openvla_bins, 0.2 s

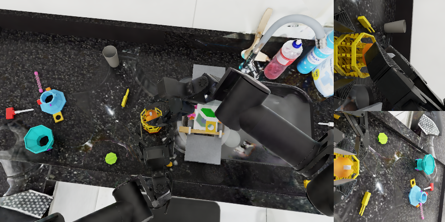R -54 13 804, -70 31 64, -14 -94 30, 45. L -50 34 866, -13 -82 55, 99 -13 4, 83. Camera 884, 0 -31 -95

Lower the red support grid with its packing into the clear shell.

128 127 126 128 128 128 111 128 133 124 128 128 128 209
